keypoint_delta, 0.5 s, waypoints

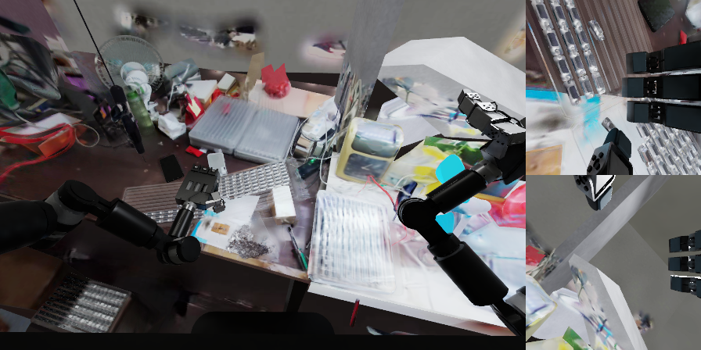R 479 276 481, -19 13 97, -98 5 -20, 114, tips -112 -40 144, -161 -173 131, -136 -195 131, -110 -215 123. L -177 773 566, 1 100 5, -46 -4 89, 19, tips -110 71 126, -94 94 121, -68 109 122, -48 131 116. Base. Camera 805, 0 74 67, 100 0 0

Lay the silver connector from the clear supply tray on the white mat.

R500500500t500500500i500500500m500500500r501501500 L503499497501500495497500503t500501499i500500500m500500500 B500500500
